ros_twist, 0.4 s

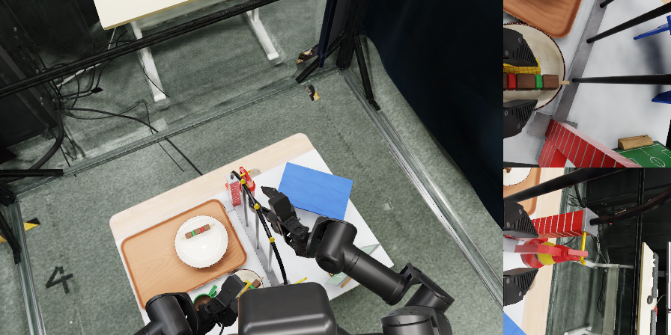R 497 -10 169, 75 41 -51, 48 -88 0, 40. L 220 53 74, 37 -44 -82, -77 -64 0, 43. Camera 17 39 1359, 44 -3 -90, -11 -99 -2

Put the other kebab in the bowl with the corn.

right_twist: {linear: {x: 0.000, y: 0.000, z: 0.000}, angular: {x: 0.00, y: 0.00, z: 0.00}}
right_gripper: {position: 0.040}
left_twist: {linear: {x: -0.025, y: 0.058, z: 0.097}, angular: {x: 0.00, y: 0.02, z: -0.04}}
left_gripper: {position: 0.036}
